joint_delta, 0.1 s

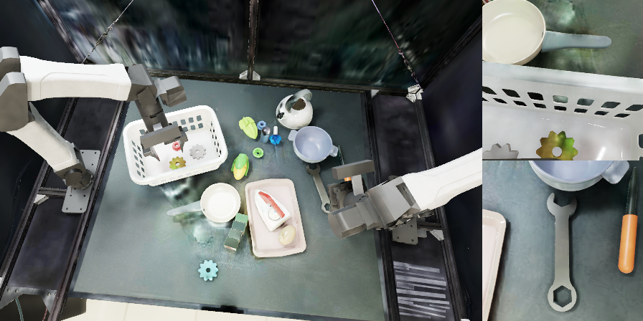R joints 29 79 49 -63 29 96, -40 -275 76, 47 16 -87, 32 -95 0, 43. L joints 29 93 62 -61 37 94, 88 217 77, -52 -29 -80, -50 87 1, 68. Camera -259 -10 832, 41 2 -91, 9 -100 2

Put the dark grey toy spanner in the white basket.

R500500500500500500501 L438429615434457347501
